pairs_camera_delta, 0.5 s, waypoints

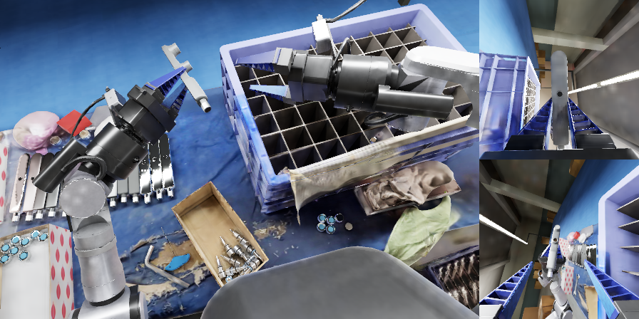R 17 -160 518, -93 -24 29, 26 16 95, 103. L -109 -165 536, 56 -80 20, -21 -36 -91, 29. Camera 744, 0 -43 -90

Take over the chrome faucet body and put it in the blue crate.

R: position x=-98 y=+28 z=+0 rotation rx=-13.3 ry=-3.7 rz=-3.0 | L: position x=+0 y=+0 z=+0 rotation rx=+0.1 ry=+0.1 rz=-0.1 grip=-29
